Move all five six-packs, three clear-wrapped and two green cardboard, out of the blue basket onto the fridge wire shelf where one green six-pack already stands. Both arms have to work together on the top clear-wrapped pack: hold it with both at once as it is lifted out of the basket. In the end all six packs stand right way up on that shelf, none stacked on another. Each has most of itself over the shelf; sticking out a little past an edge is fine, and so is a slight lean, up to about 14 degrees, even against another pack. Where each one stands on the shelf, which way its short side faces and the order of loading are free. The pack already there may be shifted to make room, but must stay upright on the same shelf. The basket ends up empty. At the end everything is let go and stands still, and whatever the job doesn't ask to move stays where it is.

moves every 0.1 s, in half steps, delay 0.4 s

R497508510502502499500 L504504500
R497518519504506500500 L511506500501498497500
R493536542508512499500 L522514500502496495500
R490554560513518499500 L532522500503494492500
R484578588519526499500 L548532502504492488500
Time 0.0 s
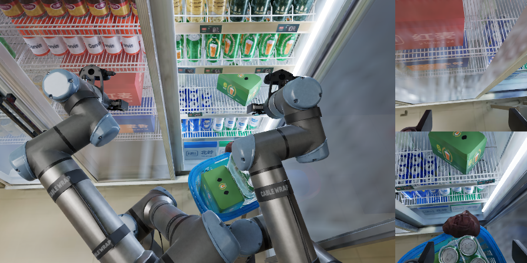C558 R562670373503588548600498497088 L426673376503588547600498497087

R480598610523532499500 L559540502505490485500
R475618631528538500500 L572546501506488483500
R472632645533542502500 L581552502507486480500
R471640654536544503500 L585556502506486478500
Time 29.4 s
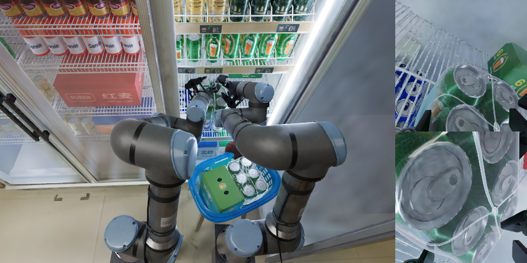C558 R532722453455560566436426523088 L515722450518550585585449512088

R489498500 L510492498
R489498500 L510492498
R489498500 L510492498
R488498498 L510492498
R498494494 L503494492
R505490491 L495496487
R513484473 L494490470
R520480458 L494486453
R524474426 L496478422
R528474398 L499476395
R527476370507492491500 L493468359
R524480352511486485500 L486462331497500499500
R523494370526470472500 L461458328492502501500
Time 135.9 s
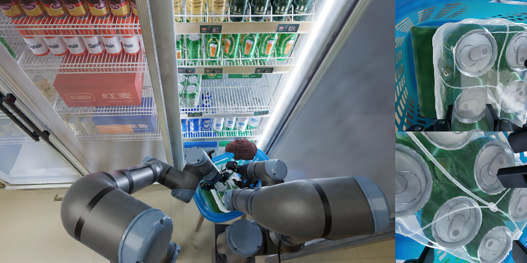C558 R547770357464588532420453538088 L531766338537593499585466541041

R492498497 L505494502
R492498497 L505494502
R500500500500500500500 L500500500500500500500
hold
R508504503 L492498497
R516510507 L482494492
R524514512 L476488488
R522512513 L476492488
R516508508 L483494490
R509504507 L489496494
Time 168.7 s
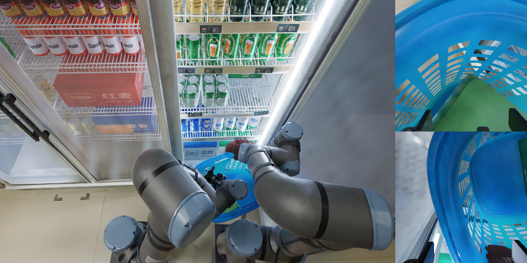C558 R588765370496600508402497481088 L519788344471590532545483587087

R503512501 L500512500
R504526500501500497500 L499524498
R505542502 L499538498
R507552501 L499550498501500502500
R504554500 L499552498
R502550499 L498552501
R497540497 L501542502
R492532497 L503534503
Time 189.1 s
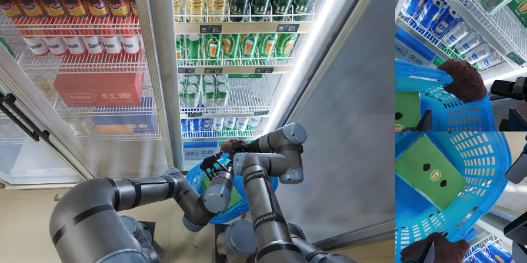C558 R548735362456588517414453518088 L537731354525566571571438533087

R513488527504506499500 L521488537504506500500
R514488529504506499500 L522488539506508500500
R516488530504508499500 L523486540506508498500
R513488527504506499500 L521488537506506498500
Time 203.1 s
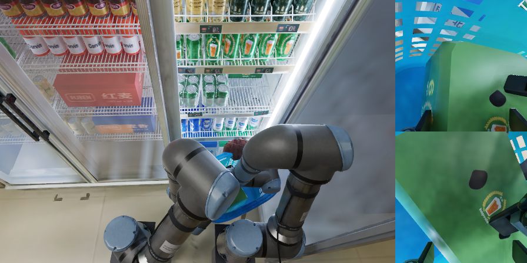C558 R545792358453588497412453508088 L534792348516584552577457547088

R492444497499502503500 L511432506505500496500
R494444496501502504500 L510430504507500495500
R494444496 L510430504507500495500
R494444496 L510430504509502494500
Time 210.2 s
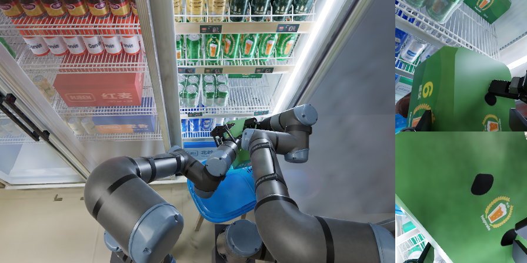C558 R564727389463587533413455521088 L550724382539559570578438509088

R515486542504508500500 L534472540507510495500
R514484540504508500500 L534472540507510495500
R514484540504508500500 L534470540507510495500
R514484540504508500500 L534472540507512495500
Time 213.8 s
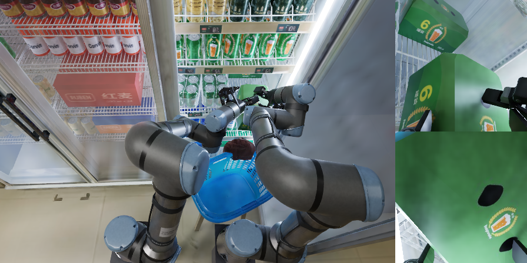C558 R580719432480578559417454532088 L563714428557540572572433480088

R479496549510498504500 L511494537512504497500
R479496549510498504500 L512494536512502497500
R480494547510498503500 L512494534510502498500
R479494539508496503500 L512494525507502497500
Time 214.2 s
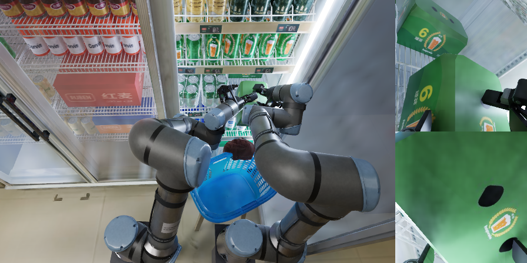C558 R579720438480576562417453531088 L563714434557536573571433477088

R480496536508496503500 L512494523507502497500
R479498534506496504500 L513496521507502497500
R481498533506496504500 L512496519508504499500
R480498532506496504500 L511496517508504499500
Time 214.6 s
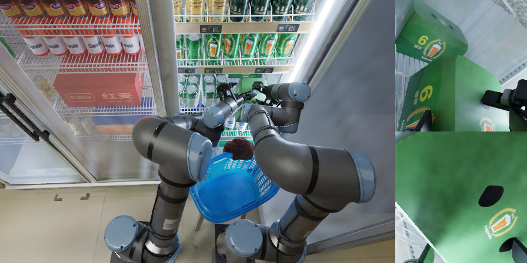C558 R579720443480573565418452529088 L563714439557533575571434475088

R482498529506496504500 L511496517508504499500
R481498527505496502500 L512498514506504498500
R483498526505496502500 L513498512506502498500
R482498525505496502500 L513498510506502498500
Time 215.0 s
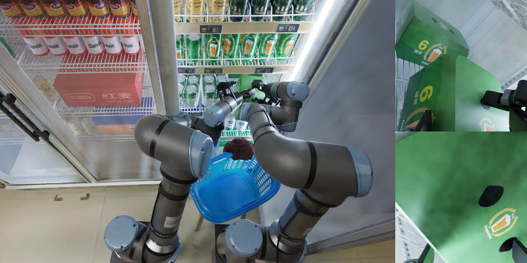C558 R579720446480572567418451528088 L562715443557531576571434474088

R482498520503496503500 L514498507
R483500518503496503500 L513500506
R483500516 L512500504
R482502514 L513502501503502501500
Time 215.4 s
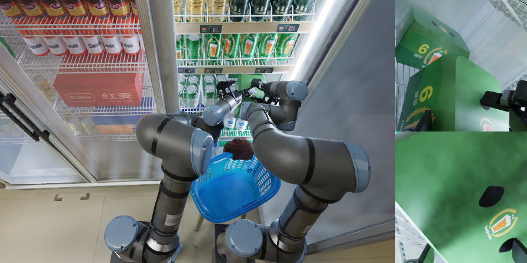C558 R579721449480571568418450527088 L562715445557530577571435473088

R484502513 L513504499
R483504511 L513504499
R484504509 L514504498
R484506509 L516504498
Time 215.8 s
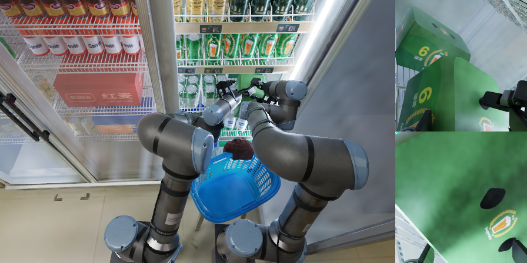C558 R579721451480570568418450527088 L562716447557529577571435472088

R486506508 L516502498504502499500
R486506508 L516502498
R486508508 L516502496
R484508509 L517502495502502499500
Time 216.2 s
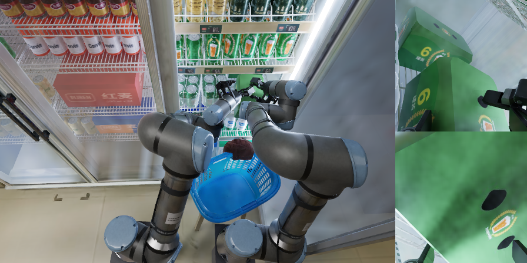C558 R578722452479570569418450526088 L562717448556529578571435473088

R482508509501496504500 L516502496
R482508509 L516504498
R481508507 L516504498503502501500
R481508506 L516502496
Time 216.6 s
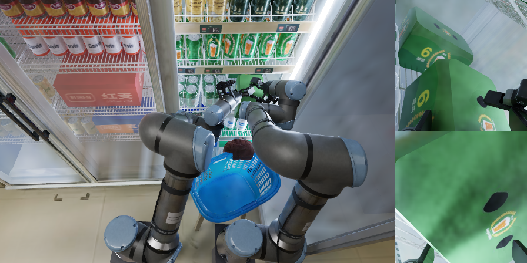C558 R579722452479570569418450526088 L562718449556528578571436472088

R482506503 L517502493
R482506503 L516500491
R484506502 L516498491
R484506502 L516498491
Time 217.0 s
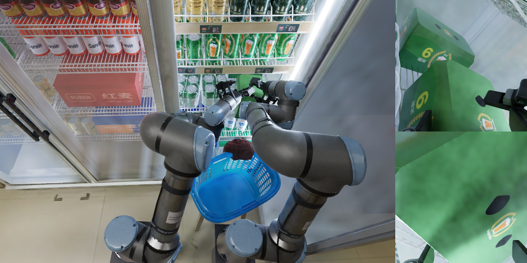C558 R578723453479569569418449525088 L562718449555528579572436473088

R483506500 L516498491
R483506500 L515498490
R483506500 L515498490
R483506500 L515498490
R483506500 L515498490
R483506500 L515498490
R483506500 L517498489
R492502497 L509498485
R501498493 L501498482
R506494478 L497494467
R513488462498498501500 L496490452
R512478433499502498500 L491480424
R514472406 L487476399
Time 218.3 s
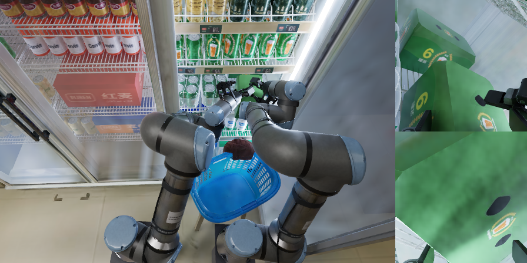C558 R578723453479569569418449525088 L562718449555528579572437472088

R508474376500504496500 L474472366498500501500
R503476352 L462468341496498501500
R496488361505502496500 L424466334489494504500
R489500377509500496500 L388466336483490507500
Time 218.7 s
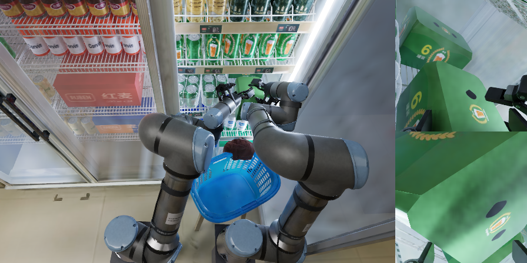C558 R579722450477569569418449524088 L562718445556528578572436471087

R485516405514498497500 L353466350478486511500
R482526428516496496500 L326470363473484513500
R481534447518494497500 L308474377470482516500
R479538459518494497500 L300476384468484517500
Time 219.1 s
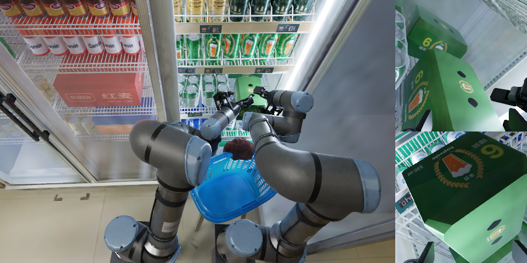C558 R580719435479569569417450526088 L558715430556529578572436472087

R477540469518492497500 L296478390467484520500
R476544473518494497500 L295478393467484520500
R477544475518494497500 L293478394467486520500
R478544477518494497500 L293478394465486521500
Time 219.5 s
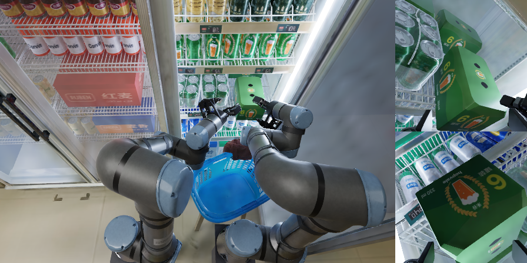C558 R578721424480565573416450521088 L537710411548541578577438485087

R476544477518494497500 L293480394465486521500
R476544477518492497500 L293480394465488521500
R476544477518492497500 L301480397465490521500
R478542479518494497500 L306480399465490521500
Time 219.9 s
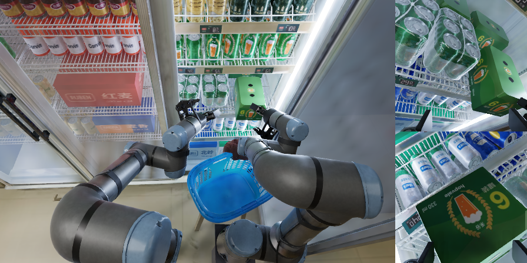C558 R575726420479560577415450515088 L512706398539555574583444498087

R480536493514494497500 L338482414471492518500
R480530508512496497500 L368482428476494516500
R483522528508496499500 L413486451485496510500
R486514545 L449490469491498506500
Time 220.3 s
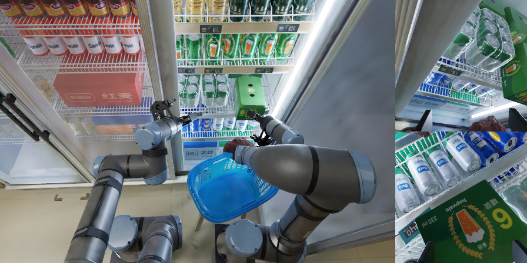C558 R572731418477554581414450509088 L486704386530569566587452511087

R490508551 L474494483
R492502555 L486496493
R493502552 L494496496
R495502547 L497496499
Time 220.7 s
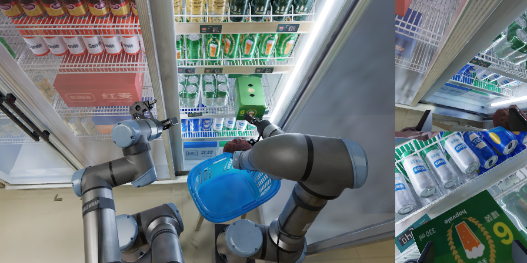C558 R570735418476550583413450505088 L469702377523577559590460518087

R499500550500498500500
R502500553499496498500
R504498559499492498500
R504498563501490497500
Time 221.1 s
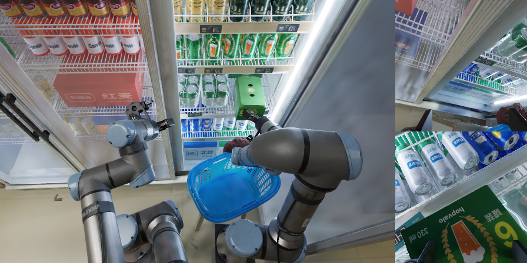C558 R569736424476549584413450504088 L467701376522578558590460519087

R505496567501488497500
R505496571501488497500
R506496569501488497500
R505498567501488497500
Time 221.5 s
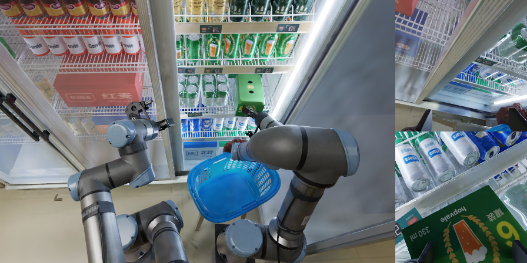C558 R569736430475549583413451502088 L467701376522578558590460519087

R505498545500490496500
R500500500500500500500 L500500500
R500500500
R499500492
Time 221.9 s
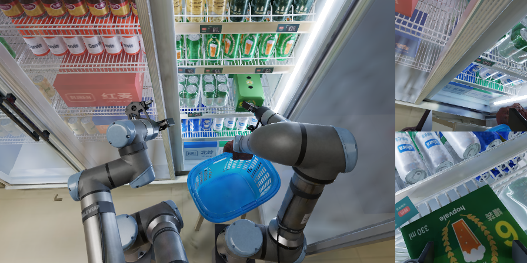C558 R569735437471549582412452498088 L467701376522578559590460519087

R498502490
R499500492
R500500496
hold
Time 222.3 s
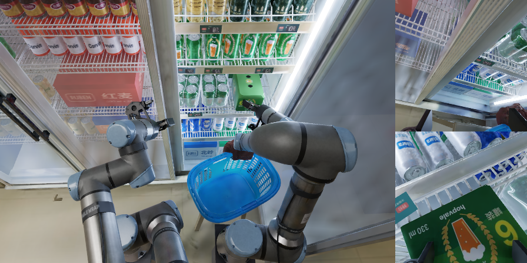C558 R569735439471549582412452497088 L467701376522578559590460519087

hold
hold
hold
hold
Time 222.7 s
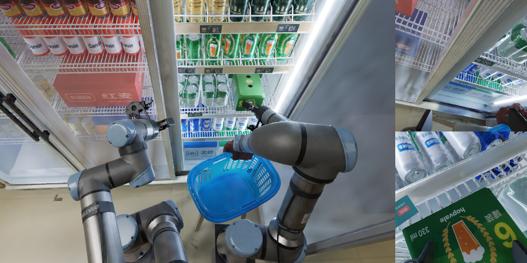C558 R569736437471549582412452498088 L467701376522578559590460519087

hold
R502500510 L499496507
R504500520500496500500 L494494513499502503500
R505498533499494498500 L494492513
R504500542499492498500 L496494512
R504500531500494496500 L497496508
R505500517502494495500 L498498505
R508500482
R512502450
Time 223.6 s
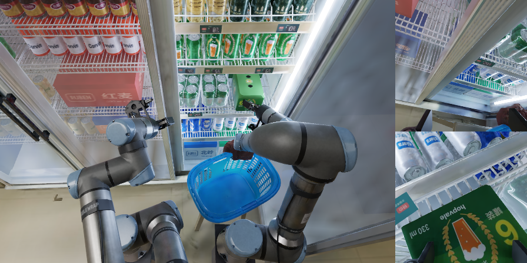C558 R570735439470549582412452497088 L467700377522578558590461519087

R516502433
R515500425
R512500444
R508500460
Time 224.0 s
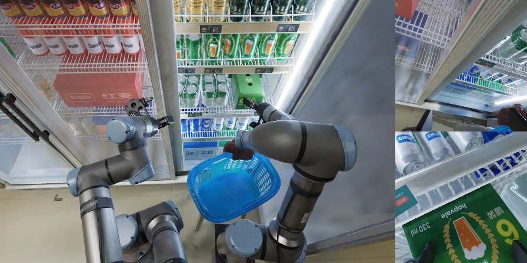C558 R570735442469549582412453495088 L466700378522579558590461518087

R504500479
R502500488
R500500496
hold
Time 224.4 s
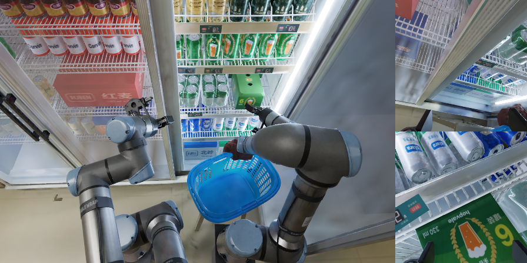C558 R572735433469549582411454494088 L466700378522579558591462518087

hold
hold
hold
R498492490497502499500
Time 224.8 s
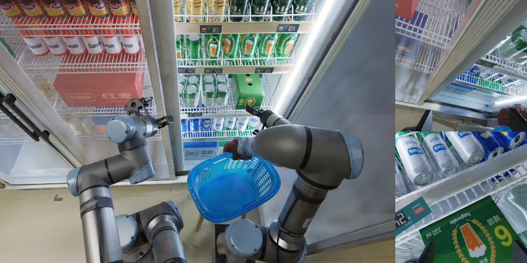C558 R573735431469549582411454494088 L466700378522579558591462518087

R497484482
R492468460492506497500
R490456444490508496500
R485436415485510495500
R483420395483512494500
R478402371478514494500
R476390354475516493500
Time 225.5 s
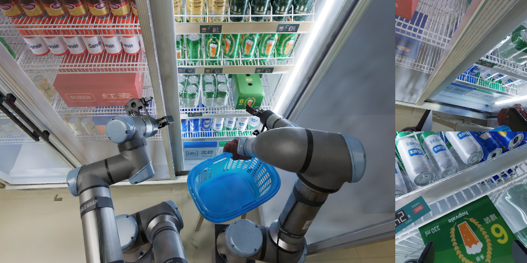C558 R572733429470550581411455495088 L466700378522579558591462518087

R476384344475518493500 L502500499
R476382339475518491500
R479392351477516492500
R480404364479514491500
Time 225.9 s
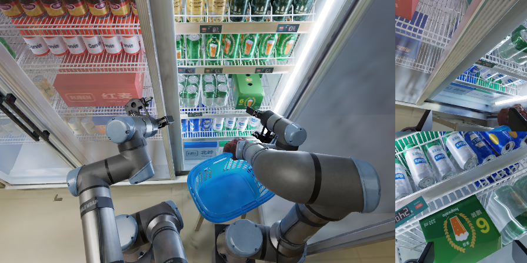C558 R570724418475556579410457502088 L466700378522579558591462518087

R485422388482512492500
R487436408484510493500
R492456438490508496500
R496470463495504498500
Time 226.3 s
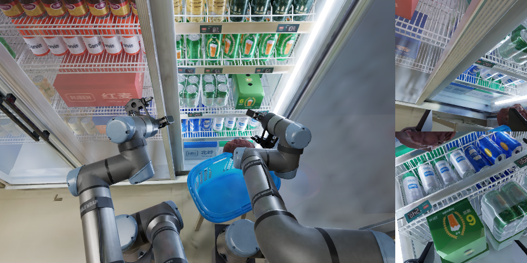C558 R567709399483565574409461513088 L466700378522579558590461518087

R498484479
R498492490
R500496496
hold
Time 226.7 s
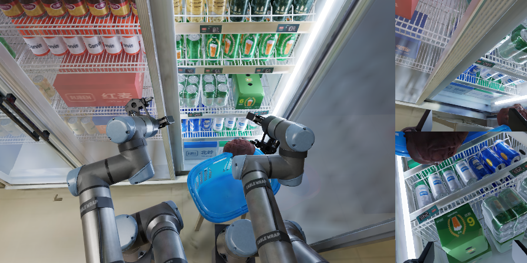C558 R565701388487570570409464519088 L466700378522579558590461518087

hold
hold
hold
hold
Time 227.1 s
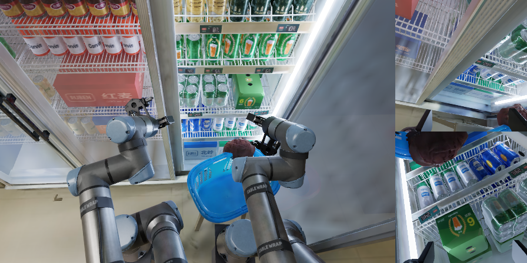C558 R565700386488570570409464520088 L466700378522579558590462518087

hold
hold
hold
hold
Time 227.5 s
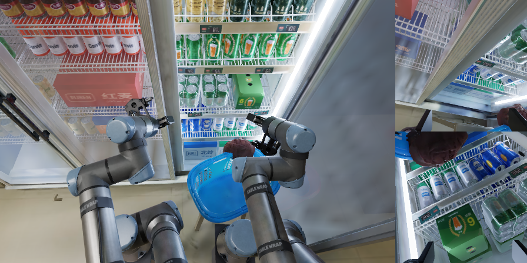C558 R565700386488570570409464520088 L466700378522579558590462518087

hold
hold
hold
hold
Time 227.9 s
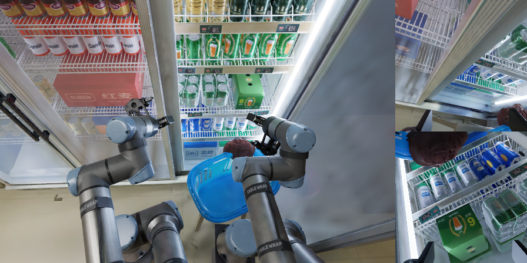C558 R565700386488570570409464520088 L466700378522579558590462518087

hold
hold
hold
hold
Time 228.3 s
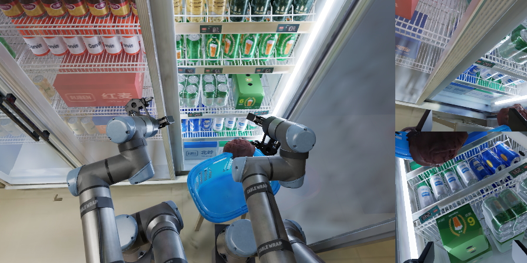C558 R565700386488570570409464520088 L466700378522579558590462518087

done
